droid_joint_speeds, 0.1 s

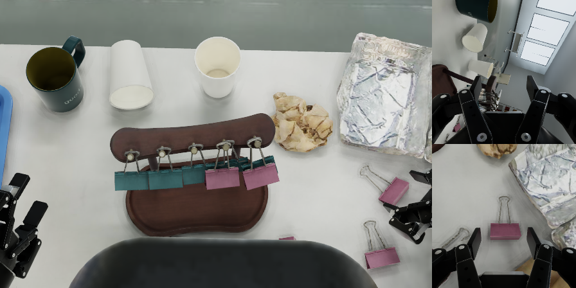R joints 27 -28 38 41 26 2 -32, 384 -308 45, 44 39 -81, 76 -64 10, 67. L joints 27 21 -74 -96 -127 13 18, 320 249 213, 92 -31 -22, 28 16 95, 67. Camera 48 -13 1149, 35 1 -94, 2 -100 0

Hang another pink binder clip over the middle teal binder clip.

[0.14, 0.12, -0.07, -0.37, -0.04, 0.12, -0.21, 0.23, 0.00, 0.00, 0.00, 0.00, 0.00, 0.00, 0.00, 0.24]
